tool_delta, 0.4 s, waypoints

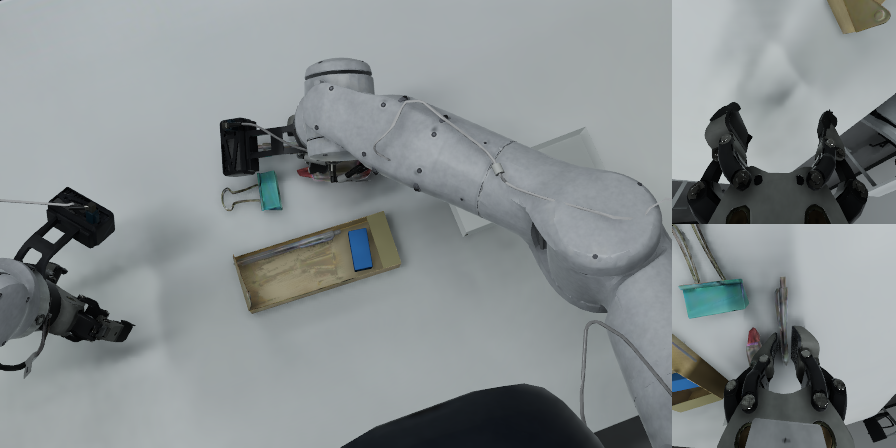R -36 1245 369, -18 97 14, -8 -16 98, 17. L -285 1132 133, 24 97 6, 86 -18 -48, 95. Camera 1259, 0 98 20, 100 0 0

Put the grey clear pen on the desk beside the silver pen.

R515472449490503492499 L500500500500500500501
